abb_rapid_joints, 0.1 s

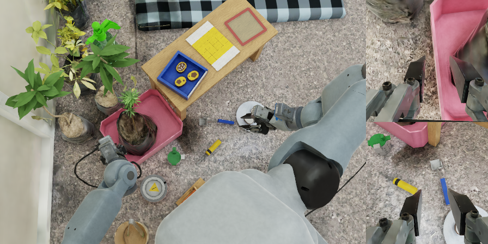R joints -107 -10 -11 112 55 30 12, 203 -353 190, 52 37 -77, 58 -82 -1, 32. L joints 26 -57 54 -92 -88 15 -55, 461 61 106, 53 -7 -85, -18 -98 -3, 28. Camera 96 18 1436, 19 -16 -97, -65 -76 0
T_ROB_R: MoveAbsJ [-106.8,-10.4,-11.0,111.5,55.2,29.8,12.5], vmax, fine, tool0;
T_ROB_R: g_MoveTo 32.0;
T_ROB_L: MoveAbsJ [26.1,-57.3,54.5,-91.9,-88.0,14.9,-54.6], vmax, fine, tool0;
T_ROB_L: g_MoveTo 28.1;

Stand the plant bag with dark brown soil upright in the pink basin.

T_ROB_R: g_MoveTo 32.4;
T_ROB_L: MoveAbsJ [27.4,-58.5,53.2,-90.4,-89.3,12.6,-56.1], vmax, fine, tool0;
T_ROB_L: g_MoveTo 28.4;
